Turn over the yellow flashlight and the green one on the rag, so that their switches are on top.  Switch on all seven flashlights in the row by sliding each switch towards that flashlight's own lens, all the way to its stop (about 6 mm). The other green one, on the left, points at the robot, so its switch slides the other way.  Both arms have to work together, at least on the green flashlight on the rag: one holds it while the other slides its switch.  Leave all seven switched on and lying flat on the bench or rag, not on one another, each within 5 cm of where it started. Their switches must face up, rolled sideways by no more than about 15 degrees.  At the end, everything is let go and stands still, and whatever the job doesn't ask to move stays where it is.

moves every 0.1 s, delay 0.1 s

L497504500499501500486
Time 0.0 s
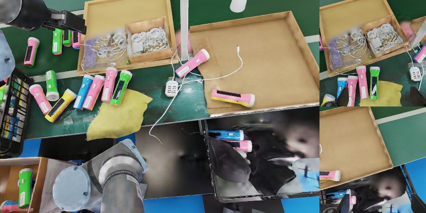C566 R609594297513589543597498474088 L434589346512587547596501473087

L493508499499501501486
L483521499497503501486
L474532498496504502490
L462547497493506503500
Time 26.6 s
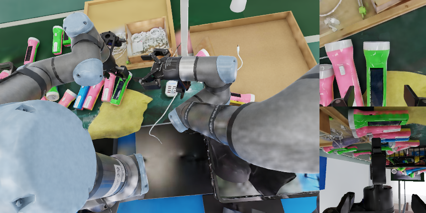C566 R463641349408526528471500404088 L436672359502600506595500469073

L500505500500500500480
L501512501500500500480
L501518501
L502525501500500500493
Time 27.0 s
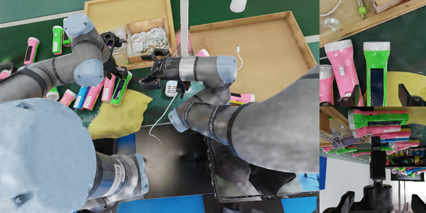C566 R463641349408526528471500404088 L436674359502600506595500469053

L502531501
L502534501
L501536501
L501535500
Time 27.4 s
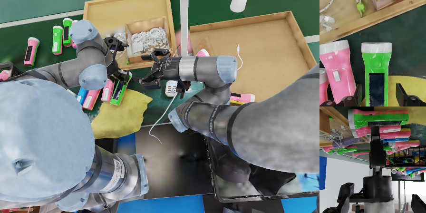C566 R463641349408526528471500404088 L437681359502600506595500469053

L500533500
L500527499
L500521499
L500513499
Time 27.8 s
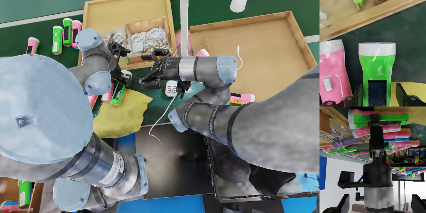C566 R463641349408526528471500404088 L437688359502600506595500469053

L500508500
L500504500500500500461
L500502500500500500461
L500501500499500500461
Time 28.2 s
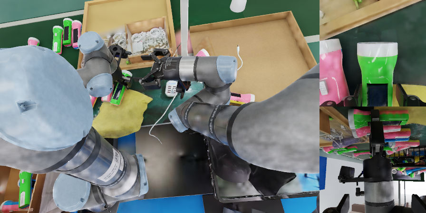C566 R463641349408526528471500404088 L437690359502600506595500469047

hold
L500500500499500500471
L500500500500500500471
L500493500500500500471
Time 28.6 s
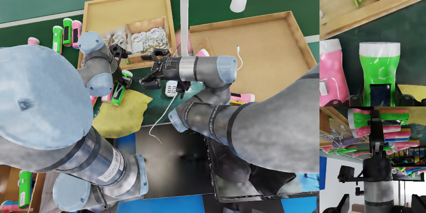C566 R463641349408526528471500404088 L437690359502600505595500469042

L500485500
L500464500
L500443501
L496434501499493500490
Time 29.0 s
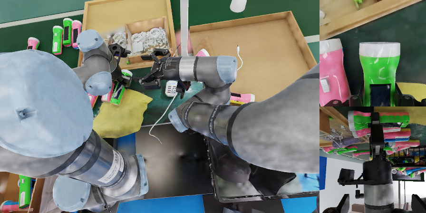C566 R463641349408526528471500404088 L437686359502600505595500469042

L492431502497486499490
L485443503495472497490
L478456504492461496490
L473468505491452495490
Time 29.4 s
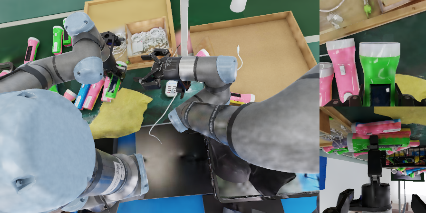C566 R463641349408526528471500404088 L434671360503600503599498483042

L471476506489446494490
R496501501500500500477 L469480506489443494490
R491503503500500500477 L468483507488442494490
R479506506500500500477 L468484507488441494490
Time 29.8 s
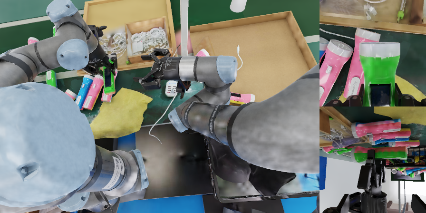C566 R463641349408526528471500404088 L428665361508600496596493528042

R468509510 L468484507488441494490
R453513514500500500490 L468484507488441494490
R441517517 L468484507488441494490
R438518518 L471485507489446494490
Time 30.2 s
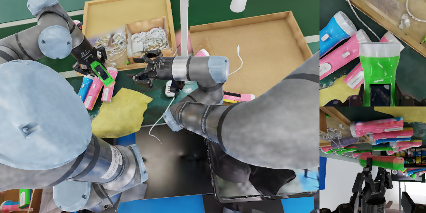C566 R453644352408526528471501404065 L419661363517598492566495575042

R439517518 L473486506490451495490
R450514514 L479489505492461496490
R461511511 L484492504494470497490
R475507507 L489494503496481498490
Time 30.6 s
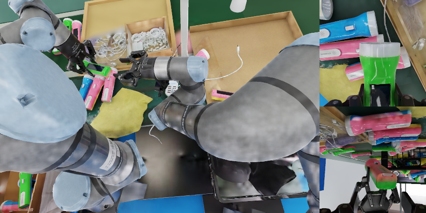C566 R441647356408526528471501404065 L414659364523597492539499592042

R485505504 L493496502498489499490
R492503502 L496498501499494499490
R496502501 L498498500
R497501500
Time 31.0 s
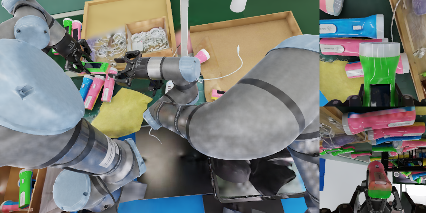C566 R438648357408526528471501404065 L413658364525597492530500595042

hold
hold
hold
hold
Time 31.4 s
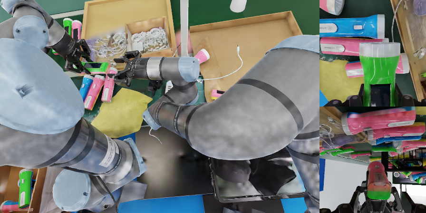C566 R437648357408526528471500404065 L413658364525596492529500596042

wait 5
R498500501
R494501503
R485503505
R475505508
R468506510
R464507511
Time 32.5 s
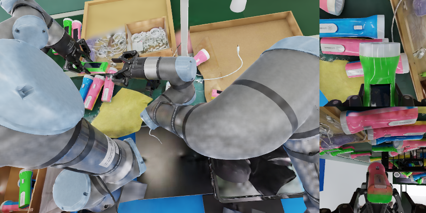C566 R434649358408526528471500404065 L413658364525596492529500596042

R468506510
R473505508
R482504506
R489502503
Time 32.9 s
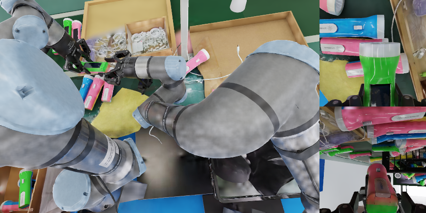C566 R426651361408526528471500404065 L413658364525596492529500596042

R494502502500500500460
R497501501500500500460
R498501500500500500460
hold
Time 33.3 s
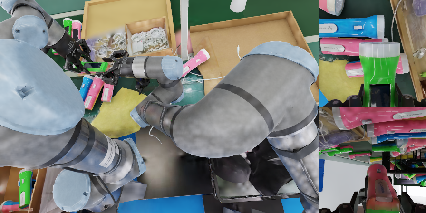C566 R425651361408526528471500404052 L413658364525596492529500596042

R499500500500500500462
R500500500500500500472
R500500500500500500473 L500501500500500500524
R500500500500500500473 L500500500500500500524
